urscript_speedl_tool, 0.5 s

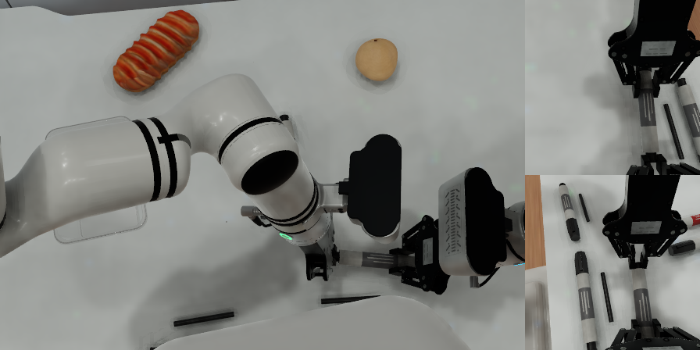R 170 726 171, -49 87 5, 10 1 99, 19. L 82 726 180, 27 96 -3, -10 0 -100, 12. Camera 774, 0 93 37, 100 0 0

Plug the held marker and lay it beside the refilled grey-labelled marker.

speedl(in_tool([-0.001, -0.001, 0.000, 0.00, 0.00, 0.00]), a=5) # right
rq_move(255) # right
speedl(in_tool([-0.024, 0.000, -0.009, 0.00, -0.01, 0.01]), a=5) # left
rq_move(150) # left
